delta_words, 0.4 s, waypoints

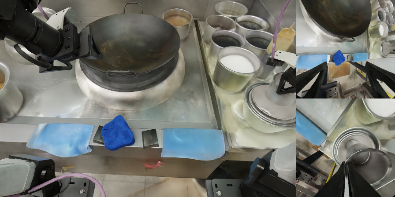R 402 407 353, -11 99 11, 78 1 63, 6. L -163 291 349, 36 83 42, 93 -38 -4, 89. Camera 667, 0 79 62, 100 0 0

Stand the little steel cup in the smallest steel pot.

R right 2 down 56 near 3 tipnear 2 ccw 2 close 6 L right 0 open 1
